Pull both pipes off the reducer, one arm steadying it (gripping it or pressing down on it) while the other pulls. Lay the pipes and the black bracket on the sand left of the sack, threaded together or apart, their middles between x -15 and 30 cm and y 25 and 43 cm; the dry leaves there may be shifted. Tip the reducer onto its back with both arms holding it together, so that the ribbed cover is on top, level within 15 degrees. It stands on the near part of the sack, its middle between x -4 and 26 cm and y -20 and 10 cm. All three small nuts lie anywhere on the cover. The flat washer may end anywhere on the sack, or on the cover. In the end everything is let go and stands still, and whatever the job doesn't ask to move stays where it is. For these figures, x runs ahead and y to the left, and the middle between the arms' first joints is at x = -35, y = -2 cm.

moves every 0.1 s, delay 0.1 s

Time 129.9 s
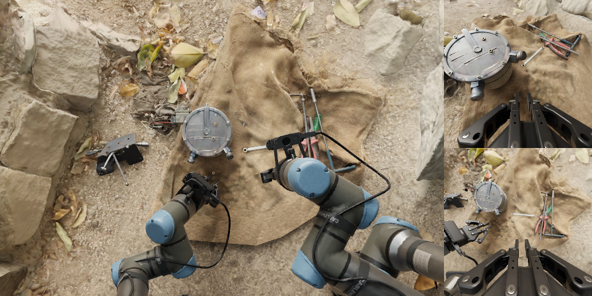C584 R546788268496599514597500526017 L502843262545578545578491438020

L502507491
L501502497
L500500500
hold
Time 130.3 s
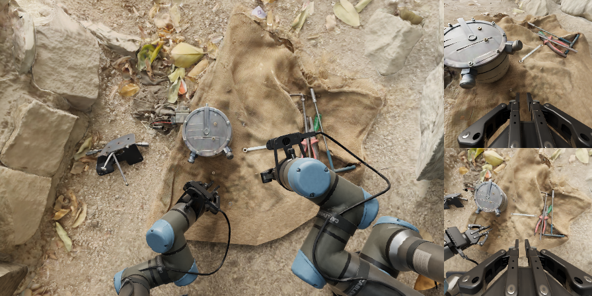C584 R546788268496599514597500526017 L502846259546576546579490439020

hold
L498507510
L495521530
L495528537
L497520524
L500507506
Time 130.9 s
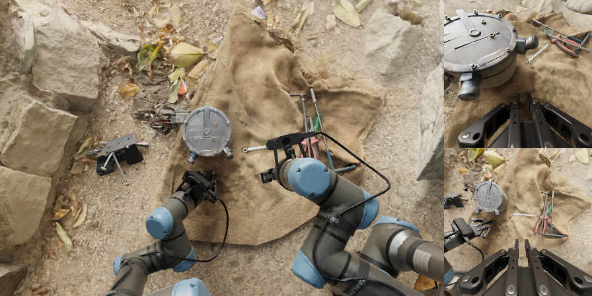C584 R546788268496599514597500526017 L501853268546576546579489439020

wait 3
L500501500
L500501501
L501502501
L501501502
